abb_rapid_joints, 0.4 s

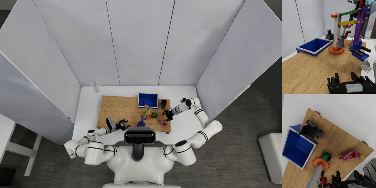R joints 33 69 -114 -80 95 77 81, 334 -213 223, 2 42 -91, -85 -46 -23, 43. L joints -9 -90 138 66 -156 -36 -228, 310 100 129, 42 -79 -45, -88 -47 0, 41. Camera -162 13 1510, 48 -2 -87, -1 -100 2
T_ROB_R: MoveAbsJ [32.8,69.1,-113.5,-80.4,94.7,76.9,80.6], vmax, fine, tool0;
T_ROB_R: g_MoveTo 43.1;
T_ROB_L: MoveAbsJ [-9.3,-90.3,137.8,66.0,-156.0,-36.2,-227.9], vmax, fine, tool0;
T_ROB_L: g_MoveTo 40.7;

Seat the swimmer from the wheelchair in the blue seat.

T_ROB_R: MoveAbsJ [21.2,67.7,-110.8,-86.5,95.4,70.2,92.1], vmax, fine, tool0;
T_ROB_R: g_MoveTo 43.6;
T_ROB_L: g_MoveTo 41.0;
